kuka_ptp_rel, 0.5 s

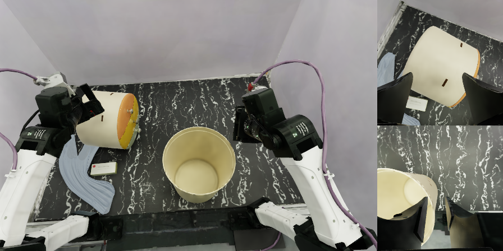R joints 23 66 90 -76 11 25, 223 -229 306, 64 5 -76, -6 -99 -11, 33. L joints -11 69 75 -35 -20 -22, 357 285 307, 87 18 -45, 29 -94 19, 91. Camera -85 -47 869, 52 -3 -85, -6 -100 -1

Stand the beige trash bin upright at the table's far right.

R: PTP_REL {A1 9.75, A2 -2.84, A3 0.26, A4 -5.05, A5 5.11, A6 5.59}
R: GRIP(54.6)
